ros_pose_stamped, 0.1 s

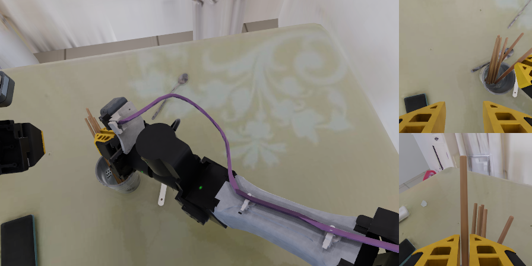R 319 180 217, 55 80 -23, 77 -59 -24, 4. L 277 274 303, 45 -1 -89, 1 -100 2, 28. Camera 97 19 698, 40 -4 -92, -9 -100 0
right_pose: {position: {x: 0.3189, y: 0.1799, z: 0.2169}, orientation: {x: -0.735, y: -0.277, z: -0.507, w: 0.356}}
right_gripper: {position: 0.0036}
left_pose: {position: {x: 0.2775, y: 0.2744, z: 0.3029}, orientation: {x: 0.972, y: 0.009, z: 0.233, w: 0.008}}
left_gripper: {position: 0.0278}

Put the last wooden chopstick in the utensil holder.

right_pose: {position: {x: 0.3208, y: 0.1814, z: 0.1802}, orientation: {x: -0.744, y: -0.276, z: -0.499, w: 0.349}}
right_gripper: {position: 0.0000}
left_pose: {position: {x: 0.2773, y: 0.2747, z: 0.3027}, orientation: {x: 0.973, y: 0.009, z: 0.232, w: 0.007}}
